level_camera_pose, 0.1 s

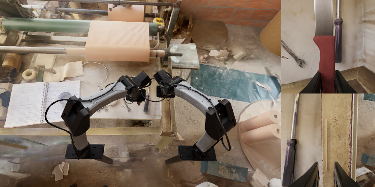R 155 820 427, 1 94 33, 100 0 -3, 23. L 4 798 381, 19 96 19, 98 -17 -13, 20. Camera 927, 2 89 46, 100 -2 0
R539705357501594533600500497023 L501700345519596519598483487020

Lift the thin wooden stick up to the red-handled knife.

R543694356501594533600500497024 L501699345519596519598483487000
